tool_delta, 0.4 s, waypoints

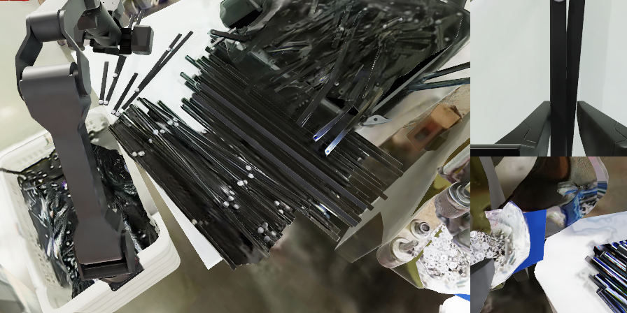R 347 438 -30, 59 66 47, 62 1 -78, 86. L -272 681 611, 4 96 29, 100 -2 -9, 14. Camera 713, 0 90 44, 100 0 0

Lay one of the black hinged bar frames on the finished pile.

R500500500500500500500 L519502448518502447486
